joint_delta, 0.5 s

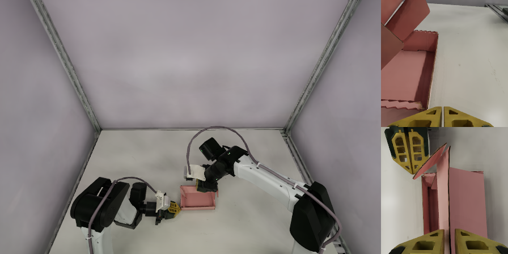R joints 38 106 90 -55 -20 -48, 297 0 151, 3 47 -88, 100 -3 2, 5. L joints -13 113 24 50 71 34, 244 84 42, 2 -98 -21, -100 -4 6, 0. Camera -73 42 861, 70 -2 -71, -1 -100 1

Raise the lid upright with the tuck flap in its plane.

R461577618410472463499 L503502505521515500500
